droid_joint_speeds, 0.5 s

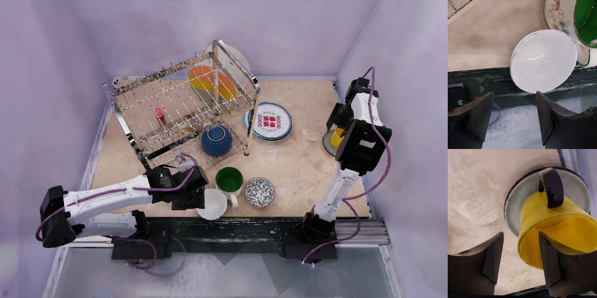R joints -22 122 103 -57 4 7, 406 -471 83, 21 -15 -97, -48 -87 3, 49. L joints -66 64 48 -57 -9 -66, 81 108 113, 26 -19 -95, 0 -98 20, 60. Camera -172 8 955, 49 0 -87, 0 -100 0

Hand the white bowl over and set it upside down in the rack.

[0.01, -0.03, 0.01, -0.04, 0.00, 0.01, 0.43, 0.03, 0.02, -0.04, 0.10, 0.02, 0.05, 0.31]
